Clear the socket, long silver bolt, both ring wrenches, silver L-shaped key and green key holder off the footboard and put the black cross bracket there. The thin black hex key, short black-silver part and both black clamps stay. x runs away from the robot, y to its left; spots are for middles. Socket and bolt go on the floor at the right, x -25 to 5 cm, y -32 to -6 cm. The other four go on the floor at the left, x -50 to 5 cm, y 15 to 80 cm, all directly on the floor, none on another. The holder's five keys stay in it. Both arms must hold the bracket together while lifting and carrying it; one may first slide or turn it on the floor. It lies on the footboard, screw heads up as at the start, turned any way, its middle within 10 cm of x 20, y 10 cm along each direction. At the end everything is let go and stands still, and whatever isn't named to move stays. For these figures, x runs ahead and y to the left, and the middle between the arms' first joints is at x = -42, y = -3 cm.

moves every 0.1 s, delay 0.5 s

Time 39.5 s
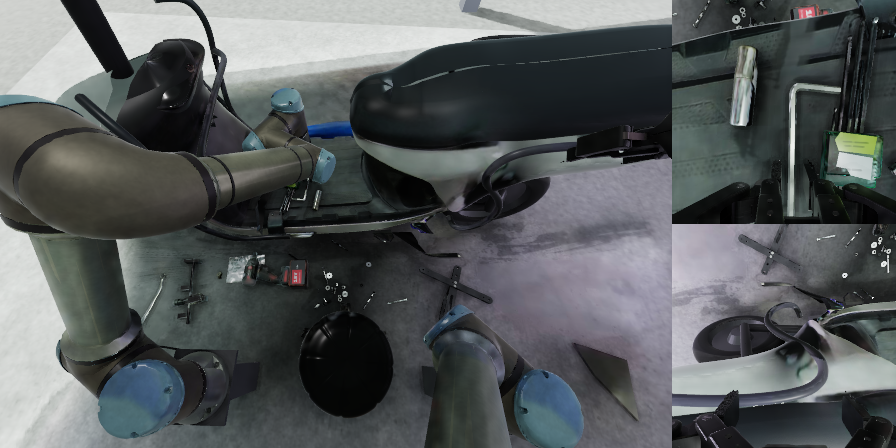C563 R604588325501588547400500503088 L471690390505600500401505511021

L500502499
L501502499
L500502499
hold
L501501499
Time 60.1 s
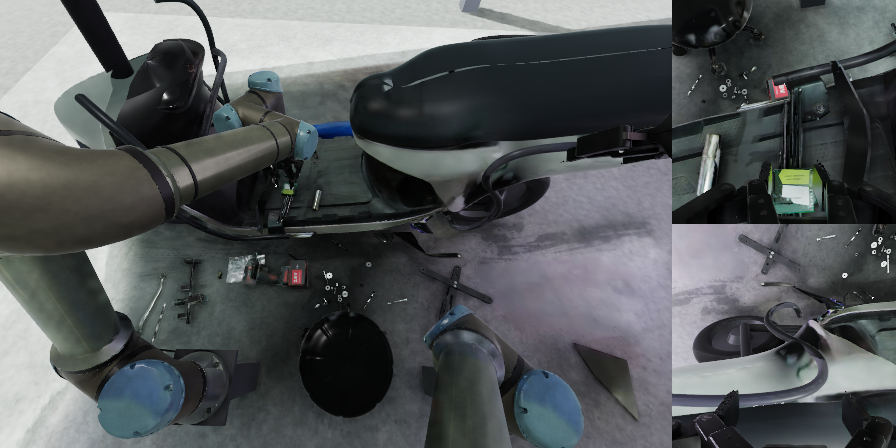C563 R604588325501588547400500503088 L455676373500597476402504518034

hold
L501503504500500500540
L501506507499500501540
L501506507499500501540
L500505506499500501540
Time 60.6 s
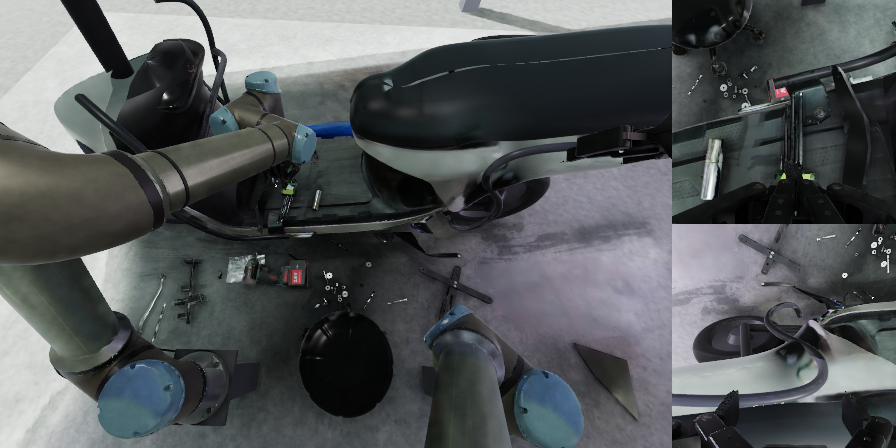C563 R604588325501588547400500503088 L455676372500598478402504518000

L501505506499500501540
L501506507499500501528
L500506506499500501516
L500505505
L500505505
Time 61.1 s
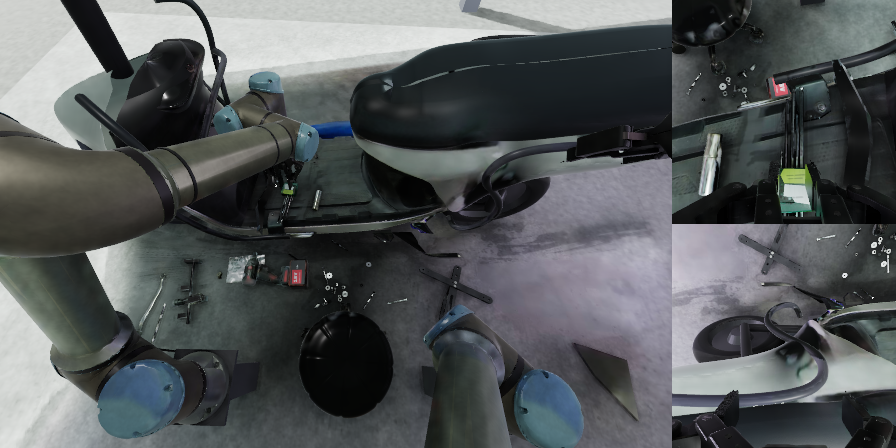C563 R604588325501588547400500503088 L456677374499597477402503518032

L500504505499500500500
L500504505
L500503504
L501503503499500501500
L501502504
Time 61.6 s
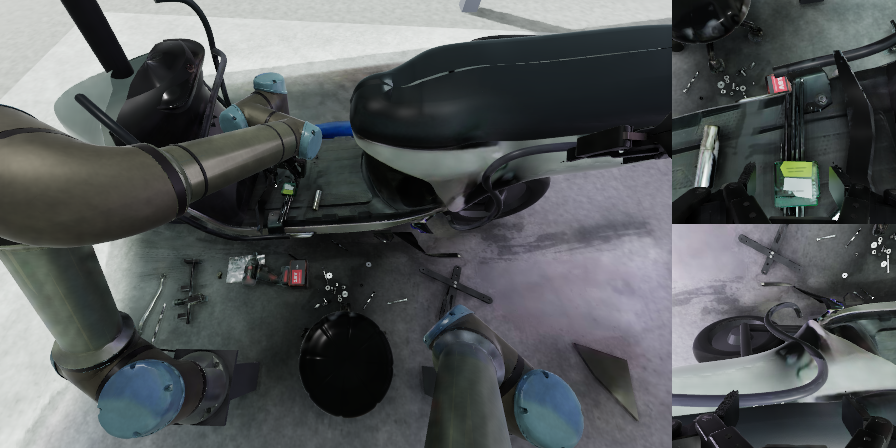C563 R604588325501588547400500503088 L456680376498597475402502518066

L500502504
L500502503
L500502502
L500502502
L500502502
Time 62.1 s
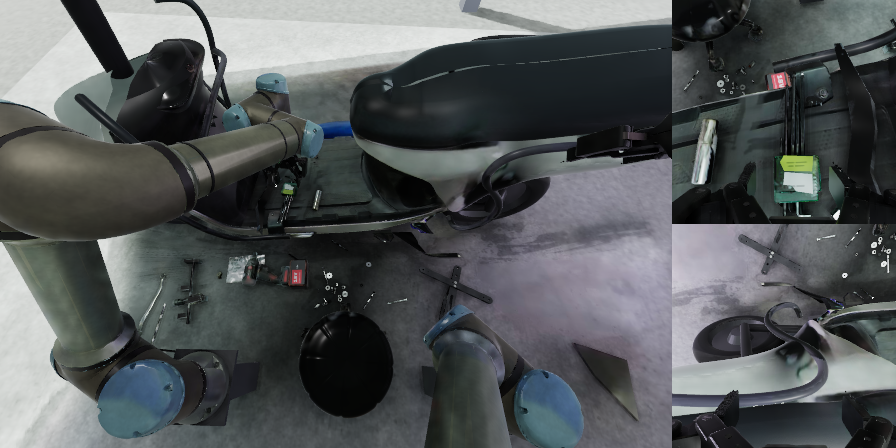C563 R604588325501588547400500503088 L457682378498597474402502517066

L500502503
L500501503500501501500
L500501503
L499501502
L500502502
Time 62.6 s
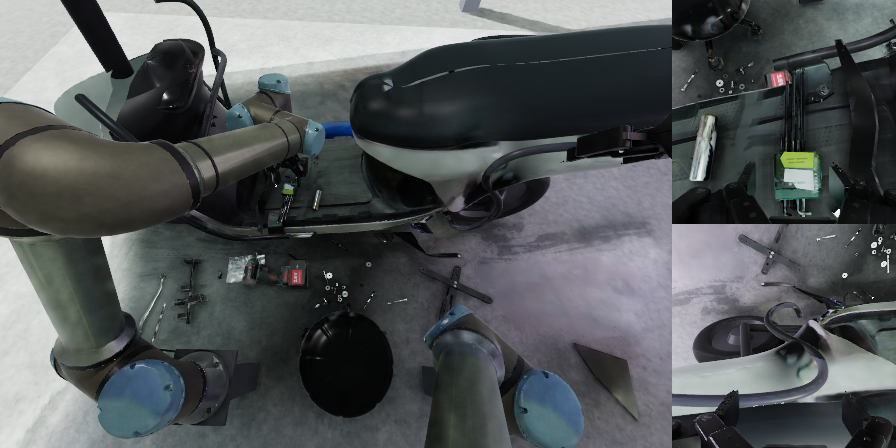C563 R604588325501588547400500503088 L457683379497596474402502518066

L500502502499500500500
L500502503
L500502502
L500501502
hold
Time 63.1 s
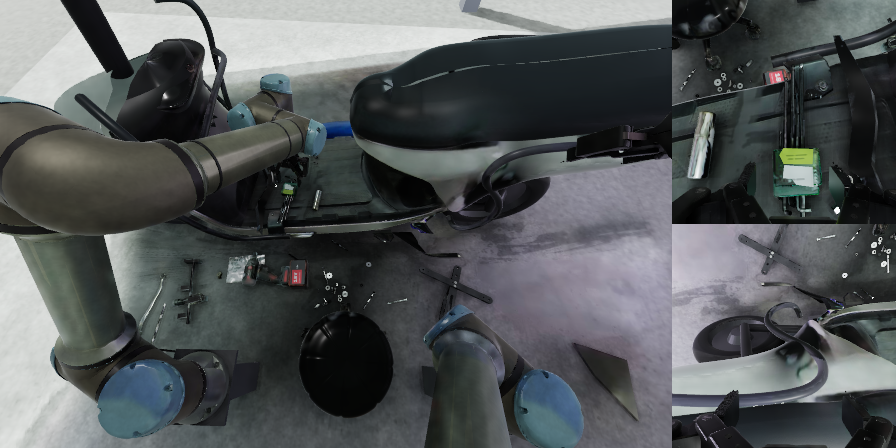C563 R604588325501588547400500503088 L457683380496596474402501518066

hold
hold
hold
L497503500500498500500
L495505500500496500500
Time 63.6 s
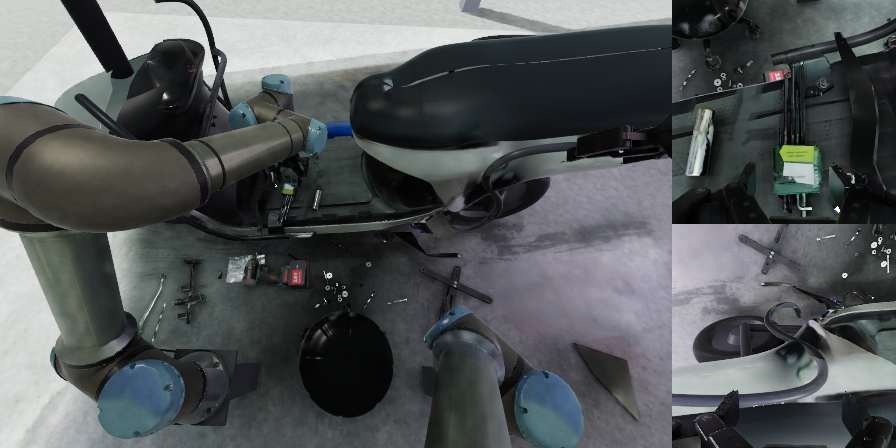C563 R604588325501588547400500503088 L457684381496596473402501518066

L494509499500495500500
L495511498500496499500
L497513496
L499514495
L500513496
L500511496
L500508497
L500506497
L501504499
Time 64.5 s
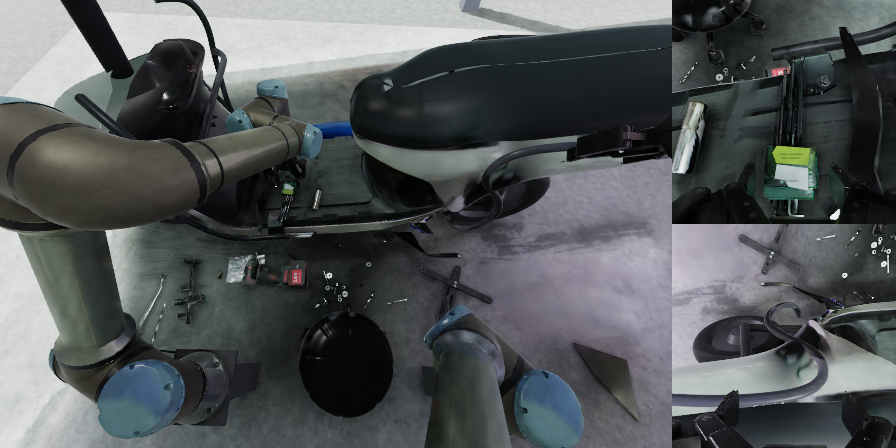C563 R604588325501588547400500503088 L455688381499596473401502513066

L501503499
L501502499500500501460
L501501499500500500460
L500501499500500500460
L500500499500500500460
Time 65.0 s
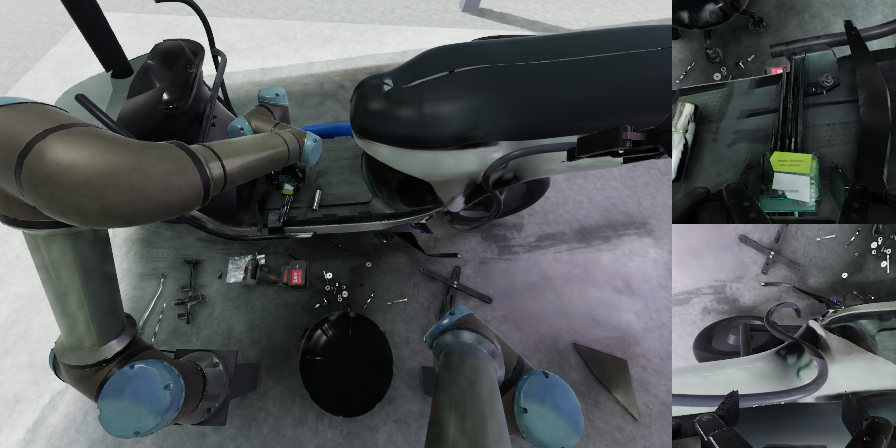C563 R604588325501588547400500503088 L455692379499596473401502513066

L500500499500500500460
L500500499500500500460
hold
hold
hold
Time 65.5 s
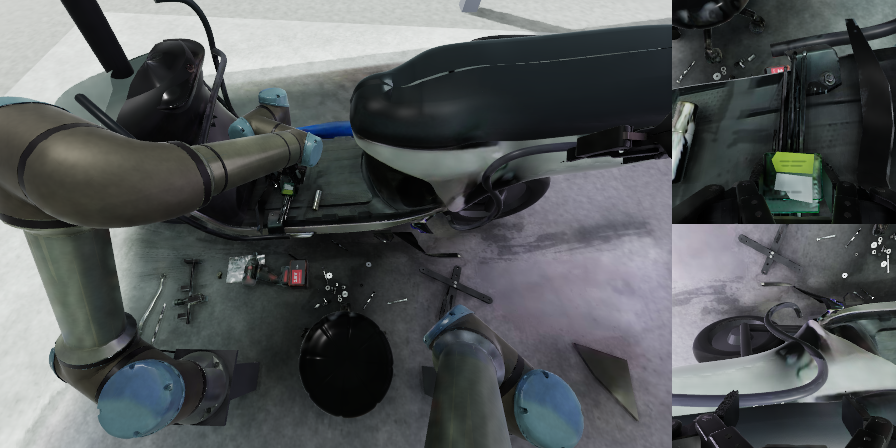C563 R604588325501588547400500503088 L455693379498596473401502513051

hold
L500490499
L500480499
L500468489503500499490
L501464480506500498490
L501463468509500497490
L500465465510500496490
L499471467510500496490
L499477473509500497490
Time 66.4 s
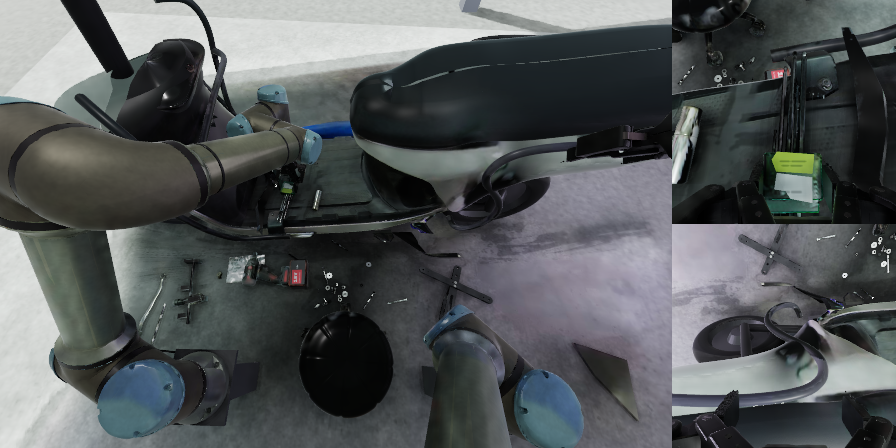C563 R604588325501588547400500503088 L455690379498596472401502512051

L500487485505500499490
L500494493
L501499500
hold
hold
